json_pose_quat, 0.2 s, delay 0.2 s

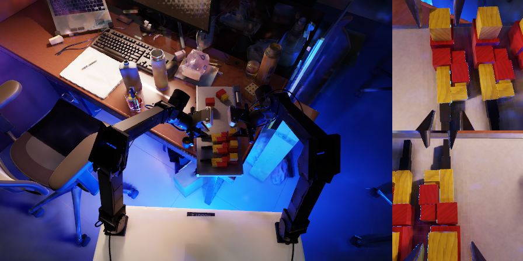R 356 -117 86, -2 62 -79, 100 5 1, 38. L 342 -7 84, -1 -75 -66, -100 0 2, 21. Camera -137 27 897, 52 1 -86, 4 -100 1
{"right": {"position": [0.356, -0.117, 0.086], "rotation": [0.233, -0.651, -0.686, -0.227], "gripper": 0.038}, "left": {"position": [0.342, -0.007, 0.084], "rotation": [0.298, 0.646, -0.642, 0.286], "gripper": 0.021}}

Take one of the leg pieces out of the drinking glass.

{"right": {"position": [0.375, -0.124, 0.121], "rotation": [0.183, -0.743, -0.564, -0.311], "gripper": 0.051}, "left": {"position": [0.375, 0.088, 0.101], "rotation": [0.110, 0.583, -0.763, 0.255], "gripper": 0.027}}
